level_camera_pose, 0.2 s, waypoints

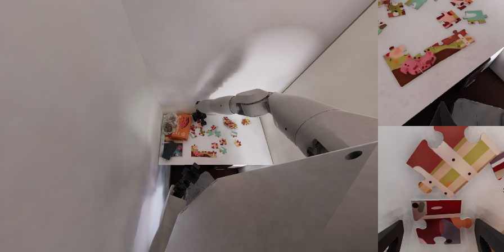R 87 965 532, 1 100 1, -94 1 -35, 67. L 44 847 104, 47 63 62, 79 1 -61, 0. Base. Head -38 65. Camera 983, 0 90 44, 100 0 0
R522741383501600501406501465067 L511712276547563562579501439000 B500500500 E500500

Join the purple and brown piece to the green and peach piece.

R521743382501600500406501465067 E500499
